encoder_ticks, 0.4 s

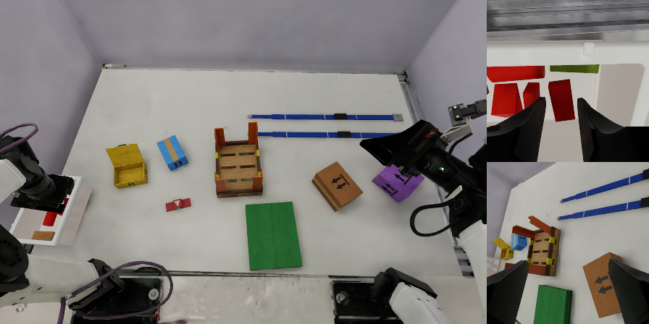R joints -24 57 38 -8 -50 22, 300 -287 216, 83 47 -29, 18 -74 -65, 91. L joints 35 90 49 -32 -17 -48, 225 502 33, 6 40 -92, 100 -5 4, 34. Camera 9 3 706, 45 1 -89, 2 -100 -1
1771,2699,2479,1961,1484,2293,91,2448,3073,2601,1685,1857,1499,34

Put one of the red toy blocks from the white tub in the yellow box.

1771,2699,2479,1961,1484,2293,92,2453,3091,2598,1711,1862,1516,34
